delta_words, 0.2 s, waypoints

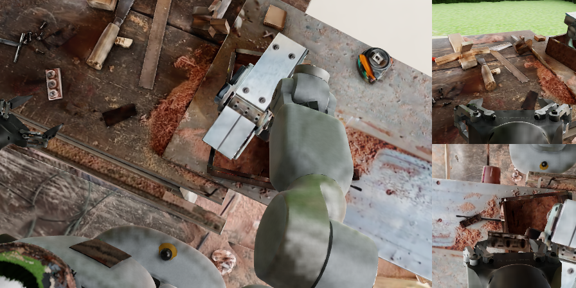R 172 1132 272, 9 99 3, -95 8 32, 79. L -388 1211 364, 56 55 62, 75 -2 -66, 102. Camera 1371, 0 97 23, 100 0 0

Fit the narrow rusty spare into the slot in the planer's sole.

R left 90 away 70 tipnear 3 cw 9 tipleft 3 close 14
